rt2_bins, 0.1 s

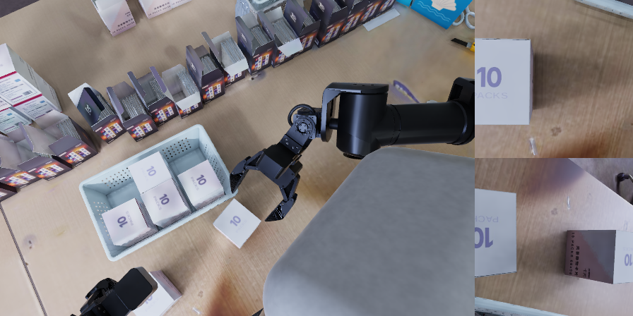R 246 -6 141, -22 67 -71, 95 30 0, 92. L 193 293 157, 4 -17 -99, -97 -23 0, 92. Camera 164 72 882, 25 -16 -95, -53 -85 0

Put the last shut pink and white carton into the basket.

0 127 130 126 128 128 128 0 128 128 124 128 127 128 0
